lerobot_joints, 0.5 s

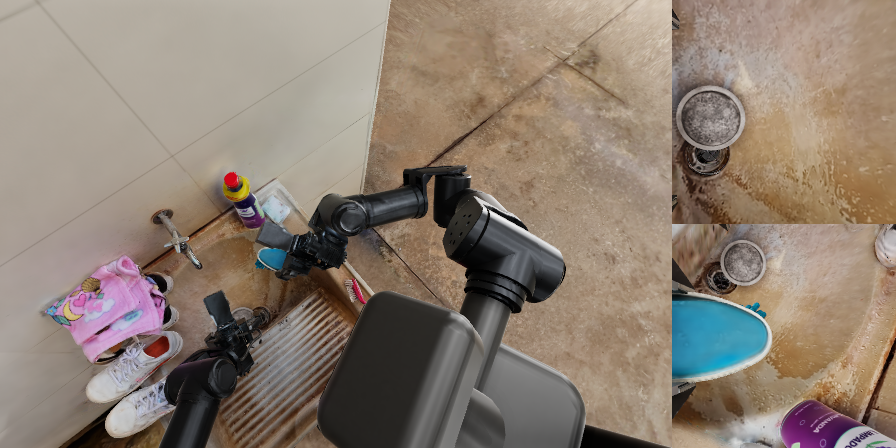R joints -11 -40 30 -122 -96 55 -66, 383 -141 57, 50 14 -85, 20 -98 -4, 62. L joints -62 32 -98 -92 95 35 41, 440 63 -48, 42 -16 -89, -56 -82 -12, 107. Camera 152 6 918, 17 -33 -93, -88 -47 0
{"right_j1.pos": -10.6, "right_j2.pos": -40.5, "right_j3.pos": 29.7, "right_j4.pos": -122.5, "right_j5.pos": -96.4, "right_j6.pos": 55.2, "right_j7.pos": -66.2, "right_grip.pos": 58, "left_j1.pos": -61.6, "left_j2.pos": 32.5, "left_j3.pos": -98.2, "left_j4.pos": -92.0, "left_j5.pos": 95.0, "left_j6.pos": 35.3, "left_j7.pos": 40.9, "left_grip.pos": 100}

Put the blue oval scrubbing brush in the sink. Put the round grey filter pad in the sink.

{"right_j1.pos": -18.5, "right_j2.pos": -37.0, "right_j3.pos": 37.5, "right_j4.pos": -118.5, "right_j5.pos": -83.4, "right_j6.pos": 60.5, "right_j7.pos": -48.9, "right_grip.pos": 20, "left_j1.pos": -60.9, "left_j2.pos": 46.6, "left_j3.pos": -92.5, "left_j4.pos": -113.0, "left_j5.pos": 95.6, "left_j6.pos": 36.1, "left_j7.pos": 45.3, "left_grip.pos": 100}
